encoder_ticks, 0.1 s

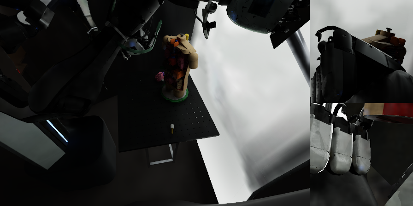R joints 38 -85 100 -80 -68 59, 676 -242 524, 82 47 33, -53 84 11, 62, tips 48 123 77, 53 37 82, 28 80 14, 41 79 -2, 54 79 -14. L joints 43 -60 48 -22 -70 -162, 491 199 265, 84 52 -16, 54 -78 31, 76, tips 35 -126 76, 36 -24 81, 23 -73 15, 37 -72 0, 52 -72 -12. Camera 352 -564 630, 14 64 -76, 97 -23 -2
2476,1085,3184,1137,1276,2720,62,48,123,77,53,37,82,28,80,14,41,79,-2,54,79,-14,2539,1366,2599,1797,1253,210,76,35,-126,76,36,-24,81,23,-73,15,37,-72,0,52,-72,-12

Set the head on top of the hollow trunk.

2471,1039,3190,1165,1273,2695,45,48,123,77,53,36,82,28,80,14,41,79,-2,54,79,-14,2539,1366,2599,1797,1253,210,81,35,-125,76,37,-25,80,23,-73,15,37,-72,0,53,-72,-12
